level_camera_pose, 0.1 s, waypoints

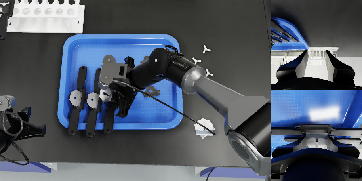R -65 801 292, -61 79 -3, -11 -12 -99, 44. L -278 729 223, 9 69 72, -99 2 11, 38. Camera 846, 0 94 35, 100 0 0
R484700323439579497489488401044 L431682306509569572401502511038

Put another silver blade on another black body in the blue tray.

R484701323439579497489488401052 L431682306508570571400501510039
